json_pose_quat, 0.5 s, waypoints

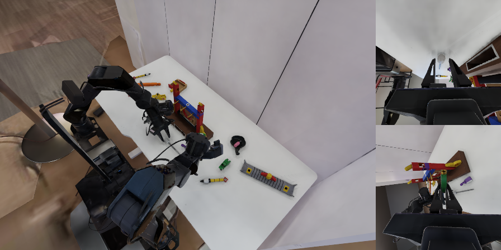R 325 -184 211, 69 51 -51, -26 -48 -84, 10. L 284 1 27, 2 -46 -89, 100 4 0, 35. Camera 30 -471 900, 37 43 -82, 76 -65 0
{"right": {"position": [0.325, -0.184, 0.211], "rotation": [0.413, -0.818, 0.297, -0.271], "gripper": 0.010}, "left": {"position": [0.284, 0.001, 0.027], "rotation": [0.170, 0.672, 0.702, -0.164], "gripper": 0.035}}

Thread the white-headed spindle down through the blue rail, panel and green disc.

{"right": {"gripper": 0.000}, "left": {"position": [0.284, -0.005, 0.016], "rotation": [0.174, 0.673, 0.701, -0.161], "gripper": 0.000}}
